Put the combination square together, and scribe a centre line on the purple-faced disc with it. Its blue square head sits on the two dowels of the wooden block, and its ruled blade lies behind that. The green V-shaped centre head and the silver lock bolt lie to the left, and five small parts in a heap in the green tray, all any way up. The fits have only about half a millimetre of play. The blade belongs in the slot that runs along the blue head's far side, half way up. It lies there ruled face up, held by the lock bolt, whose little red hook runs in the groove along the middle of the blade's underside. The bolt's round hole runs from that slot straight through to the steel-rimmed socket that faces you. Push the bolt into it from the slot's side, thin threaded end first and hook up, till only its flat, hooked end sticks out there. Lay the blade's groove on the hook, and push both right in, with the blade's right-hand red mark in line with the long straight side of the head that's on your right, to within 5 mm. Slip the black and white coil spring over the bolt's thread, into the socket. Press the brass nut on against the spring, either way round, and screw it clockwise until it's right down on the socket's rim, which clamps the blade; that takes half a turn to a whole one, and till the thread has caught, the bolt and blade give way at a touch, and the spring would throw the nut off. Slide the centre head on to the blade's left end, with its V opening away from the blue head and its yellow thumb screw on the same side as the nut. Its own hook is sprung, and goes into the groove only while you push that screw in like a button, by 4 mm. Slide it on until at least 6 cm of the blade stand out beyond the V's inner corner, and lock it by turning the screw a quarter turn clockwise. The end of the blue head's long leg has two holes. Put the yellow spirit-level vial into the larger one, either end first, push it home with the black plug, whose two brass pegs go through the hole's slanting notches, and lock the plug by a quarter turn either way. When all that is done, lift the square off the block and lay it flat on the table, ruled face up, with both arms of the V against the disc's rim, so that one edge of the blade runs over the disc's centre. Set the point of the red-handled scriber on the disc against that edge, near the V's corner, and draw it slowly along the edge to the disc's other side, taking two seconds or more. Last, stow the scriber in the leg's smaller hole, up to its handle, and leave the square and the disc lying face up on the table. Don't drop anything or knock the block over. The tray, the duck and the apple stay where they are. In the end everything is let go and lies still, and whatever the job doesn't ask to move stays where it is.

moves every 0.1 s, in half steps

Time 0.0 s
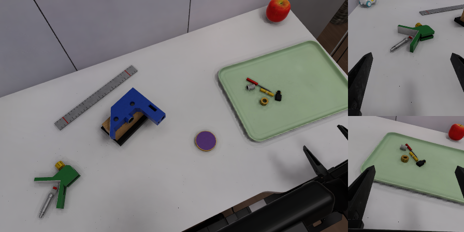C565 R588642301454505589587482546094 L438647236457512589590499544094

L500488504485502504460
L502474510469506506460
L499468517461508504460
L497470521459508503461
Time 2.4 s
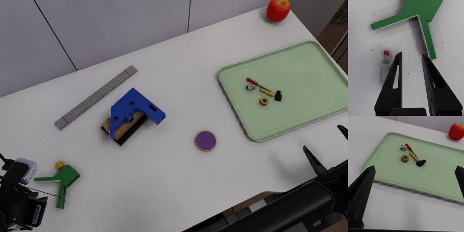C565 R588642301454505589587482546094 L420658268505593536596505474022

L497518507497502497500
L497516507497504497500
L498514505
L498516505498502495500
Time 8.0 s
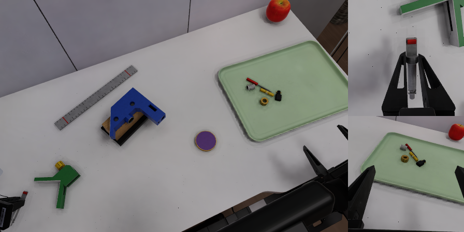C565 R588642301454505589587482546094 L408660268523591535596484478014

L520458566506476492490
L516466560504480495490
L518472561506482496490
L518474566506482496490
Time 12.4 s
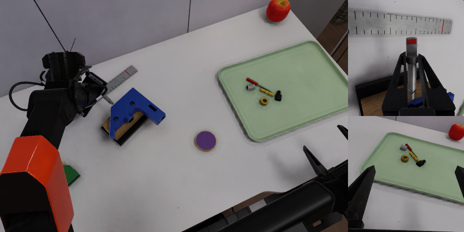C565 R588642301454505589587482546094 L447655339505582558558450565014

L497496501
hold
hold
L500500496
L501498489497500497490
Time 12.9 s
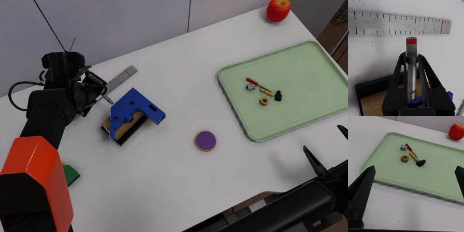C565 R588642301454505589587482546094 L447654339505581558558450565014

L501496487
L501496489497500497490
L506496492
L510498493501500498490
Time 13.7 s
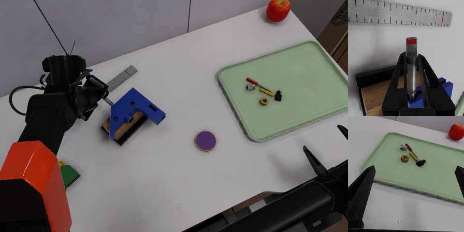C565 R588642301454505589587482546094 L449654335508582557557449565014

L510498492
L510498492
L510500492
L510500492
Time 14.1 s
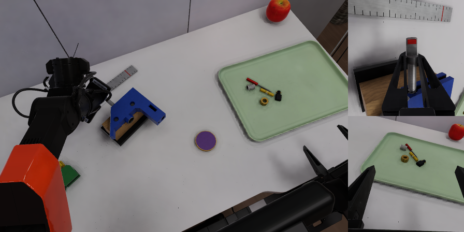C565 R588642301454505589587482546094 L451654334508582557557449565014

L510500492
L511498490
L510498492
L510498492
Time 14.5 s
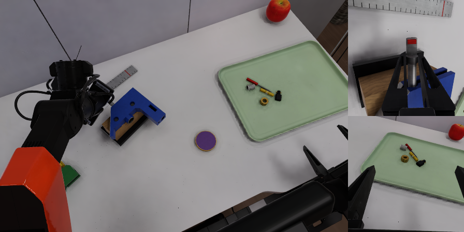C565 R588642301454505589587482546094 L453654332508582557557449565014

L510498492
L510500492
L510498492
L510498492
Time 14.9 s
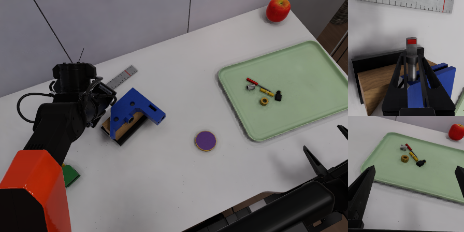C565 R588642301454505589587482546094 L454654331508582557557449565014

L510498493
L510498492
L511500490
L510498492
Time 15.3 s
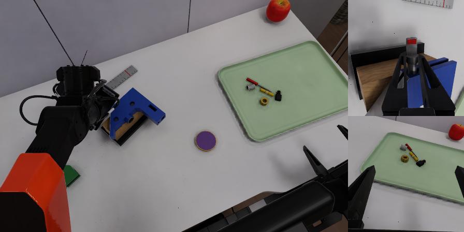C565 R588642301454505589587482546094 L456654329508582557557449565014

L504498495
hold
hold
hold
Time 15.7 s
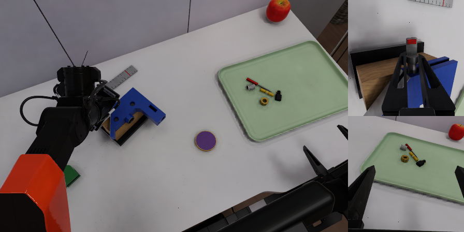C565 R588642301454505589587482546094 L456653329508582557557449565014

L503500499500500500514
L503500499500500500511
L503500499500500500508
hold
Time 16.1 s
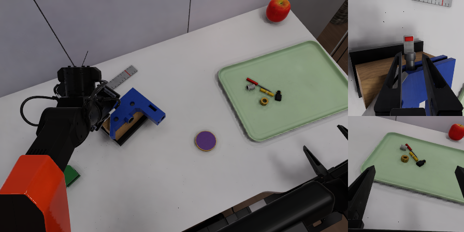C565 R588642301454505589587482546094 L457653329508582557557449565023

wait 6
L493506506498500499500
L489510510495500498500
L487512514
L489512510
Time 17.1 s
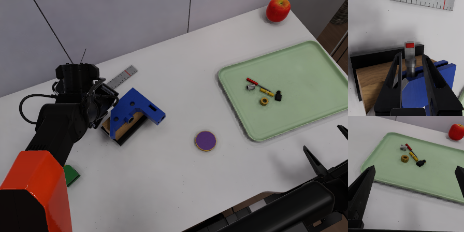C565 R588642301454505589587482546094 L455654330508582556556450566023

L491510509496502498500
L491508509495502498500
L488510512
L488512512496500498500
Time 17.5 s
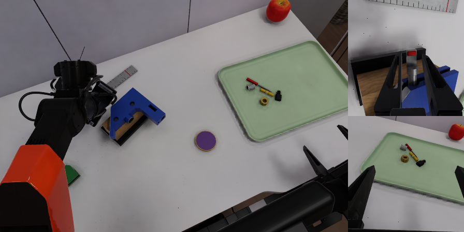C565 R588642301454505589587482546094 L454656332509584554556451567023

L490508507
L494504504498500499495
L497502501498500499495
L497500501500500500494
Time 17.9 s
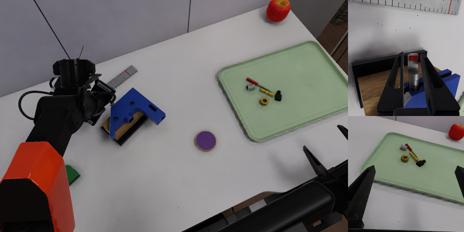C565 R588642301454505589587482546094 L453656333509584553555451568019

L497500501500500500494
L497500501500500500494
L497500501500500500494
L499500502500500500495
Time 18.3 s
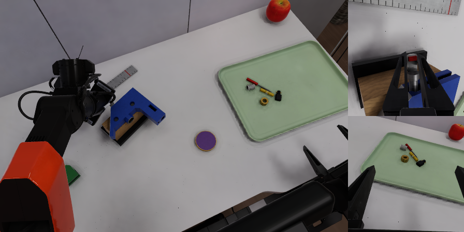C565 R588642301454505589587482546094 L453656333509584553555451568013

L500500500500500500495
L500500500500500500495
L500500500500500500495
L500500500500500500507
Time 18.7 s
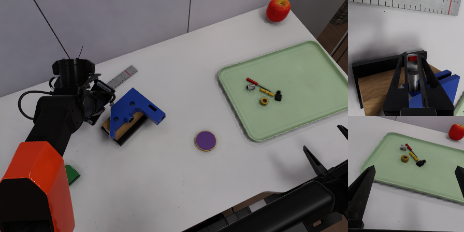C565 R588642301454505589587482546094 L453656333509584553555451568012

hold
hold
hold
L503498497494502513500
L508496493487502525500
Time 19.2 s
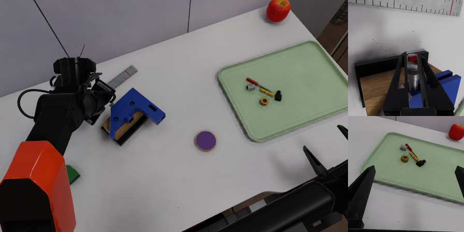C565 R588642301454505589587482546094 L453656332505586551558456569012

L511498496490502517500
L513500495491504516500
L510498493487502525500
L509498495490502517500
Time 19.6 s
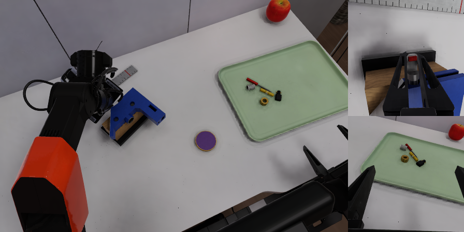C565 R588642301454505589587482546094 L454655331492589544564470571012

L507502499496502505500
hold
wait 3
L501500498500500500500
L504500495
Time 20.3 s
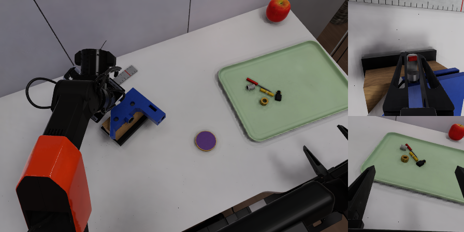C565 R588642301454505589587482546094 L455655331491590544565472571012

L507498494503498499500
L509498491
L511498490
L510496492
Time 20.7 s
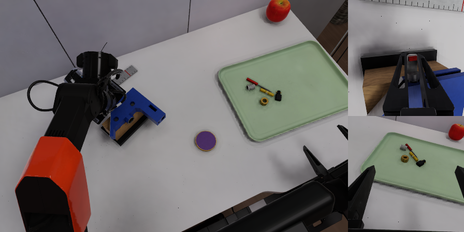C565 R588642301454505589587482546094 L455656331491589545564471571012

L508498493
L507498494
L507498494
L507498494
L507498494
L507498494
L507500494
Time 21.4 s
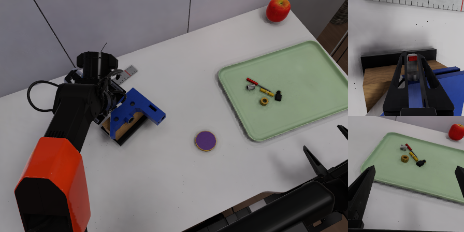C565 R588642301454505589587482546094 L456655330491589544564471571012

L506500496
hold
L496500505
L497500503
L497500503
L497500503
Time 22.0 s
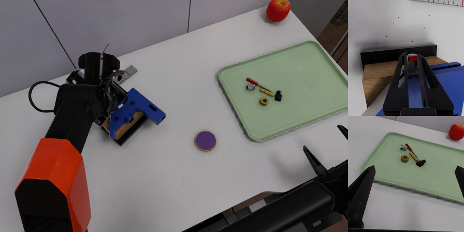C565 R588642301454505589587482546094 L456655329491589544564471571012

L497500501500500500514
L499500502500500500513
L497498501500500500508
hold
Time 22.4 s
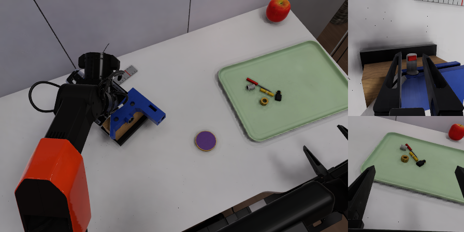C565 R588642301454505589587482546094 L457655329492589544564471571024

hold
hold
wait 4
R497490501496498489460 L496472494500502500519
R495478502491496481460 L491444487502504501519
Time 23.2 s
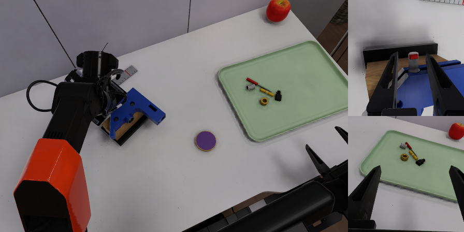C565 R588641301454508588586479547071 L456653328492590543565472571037

R491472505488494477460 L489426486504504500511
R488468508486492474464 L493440492509518500500
R484466510482490468477 L496460500512532499500
R481462518480488467491 L492478498509536500500
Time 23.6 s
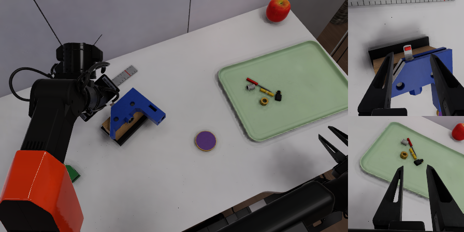C565 R586635302452524584577466554026 L455644327500588547576469558043

R480464524480488467500 L487482500508536502500
R479468528478484466500 L483484503512534503500
R479470532477484468500 L480488504512534503500
R473474536478478470500 L479494503512536503500
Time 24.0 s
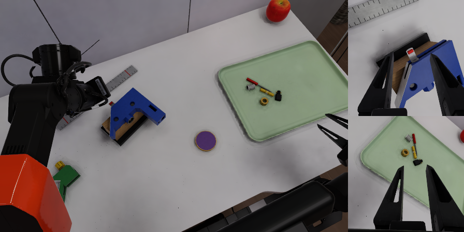C565 R581628306449545574559457568025 L452642328512585552589468532043

R480480544478484472500 L474498508514534504500
R491486558475492473500 L470506508513532506500
R472488551475476473500 L472510509511534505500
R472498556474478475500 L472514509514534504500
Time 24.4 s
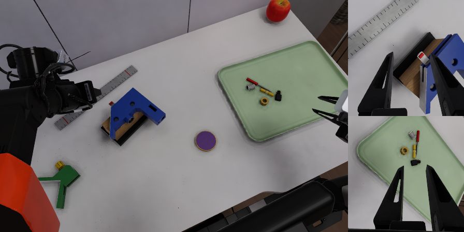C565 R578624315452563561543456579025 L447642330523580556595469504043

R472502557475476478500 L468520512514532504500
R473512560474474479500 L466522511513532506500
R474520563473474481500 L467522514515532507500
R474530567473474483500 L467524515517532506500
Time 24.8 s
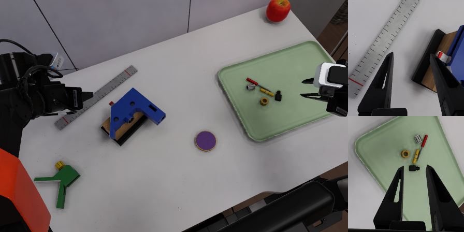C565 R572625325452577542520463591025 L441645332534575557594475477043

R475538570472476485500 L467526514517532506500
R478548567471476487500 L470528513517530506500
R479554565472474489500 L474530513515528505500
R488542545479484493500 L482524510510516502500
